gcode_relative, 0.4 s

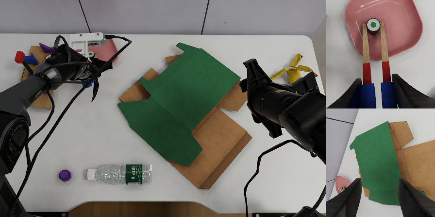R 277 -194 280, 57 10 -82, -73 -41 -55, 46. L 448 220 82, 42 6 -91, 13 -99 -1, 40. Camera -5 2 856, 39 -1 -92, 0 -100 1

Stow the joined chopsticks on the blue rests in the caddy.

T1 G91 G1 X-0.6 Y0.6 Z0.6 A0.0 B0.0 C0.0 S45.8
T2 G91 G1 X-0.3 Y1.1 Z28.1 A0.1 B0.0 C0.5 S37.2
